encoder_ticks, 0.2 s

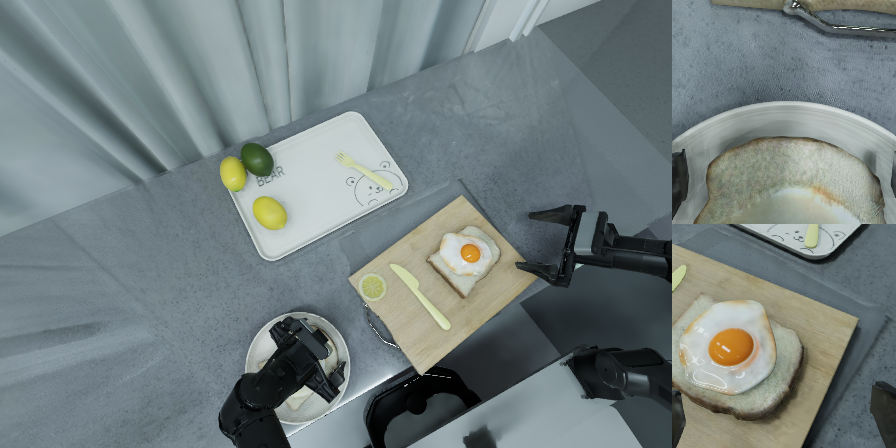R joints -19 65 -37 64 54 -97, 283 -229 104, 63 53 -57, 66 -75 2, 98. L joints 8 85 -55 -40 63 98, 289 208 48, 17 -53 -83, -95 -31 0, 99. Camera 251 194 763, 32 -15 -94, -44 -90 0
1828,2782,1630,2777,2663,948,98,2136,3015,1423,1593,2768,3158,99

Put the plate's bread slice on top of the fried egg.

1742,2712,1640,2728,2646,1052,99,2136,3015,1423,1593,2768,3158,99
